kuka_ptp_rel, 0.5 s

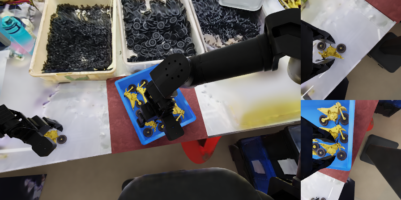R joints 68 -158 -55 -109 12 -25 44, 322 5 29, -4 17 -98, -35 92 18, 51. L joints 63 92 48 -111 -16 -23 -69, 331 400 2, 0 0 -100, -67 75 0, 60. Camera 152 23 701, 36 -6 -93, -16 -99 0

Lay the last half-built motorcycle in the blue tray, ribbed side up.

R: PTP_REL {A1 0.49, A2 -0.26, A3 0.07, A4 0.27, A5 0.30, A6 0.40, A7 -0.26}
R: GRIP(65.6)
L: PTP_REL {A1 -0.12, A2 -0.04, A3 0.23, A4 -0.21, A5 -0.04, A6 0.13, A7 -0.25}
L: GRIP(35.8)
